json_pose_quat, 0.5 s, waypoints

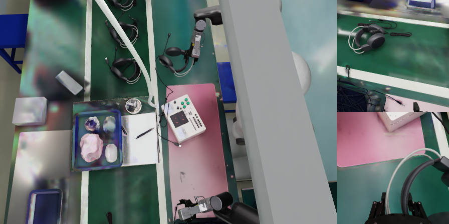R 261 -441 123, 19 43 -88, 98 -17 13, 43. L 369 410 175, 63 16 -76, 26 -97 0, 69. Camera 435 356 1499, -2 -33 -94, -100 5 0
{"right": {"position": [0.261, -0.441, 0.123], "rotation": [0.101, -0.734, -0.634, -0.219], "gripper": 0.043}, "left": {"position": [0.369, 0.410, 0.175], "rotation": [0.043, -0.931, -0.123, -0.342], "gripper": 0.069}}

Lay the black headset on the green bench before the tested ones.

{"right": {"position": [0.260, -0.519, 0.108], "rotation": [0.093, -0.761, -0.603, -0.219], "gripper": 0.000}, "left": {"position": [0.370, 0.411, 0.175], "rotation": [0.043, -0.931, -0.123, -0.341]}}
